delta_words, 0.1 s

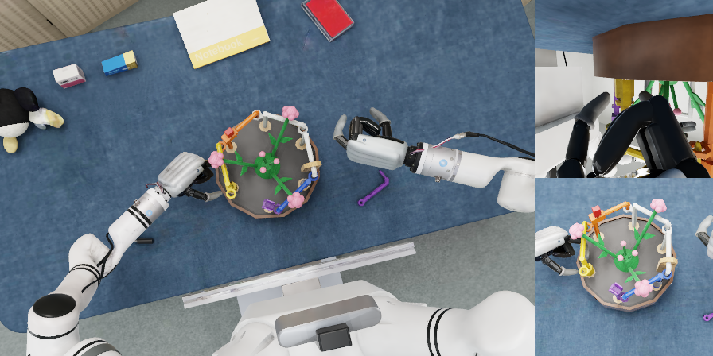R 188 786 205, -5 66 75, -97 15 -21, 47, tips -23 95 124, -38 136 140, -30 83 79, -44 83 63, -60 81 54. L -105 931 78, 92 26 -29, 30 -1 95, 34, tips 19 95 124, 42 126 141, 32 81 77, 43 81 61, 56 86 48. Camera 1008, 0 99 10, 100 0 0

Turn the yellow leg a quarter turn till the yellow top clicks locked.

R right 0 open 5t500500500i500500500 L right 4 down 2 near 1 tipnear 1 open 6t500501499i500500500
